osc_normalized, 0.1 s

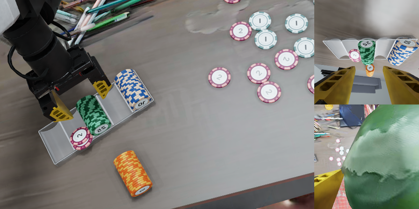R 279 -364 314, 47 -2 -88, -3 -100 1, 94. L 309 189 75, -34 -10 -94, 33 -94 -2, 58. Camera 8 -9 688, 39 12 -91, -20 -96 -21

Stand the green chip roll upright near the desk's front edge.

[0.000, 0.000, 0.000, 0.000, 0.000, 0.000, -1.00, 0.021, 0.009, -0.068, -0.008, -0.024, 0.008, -0.23]
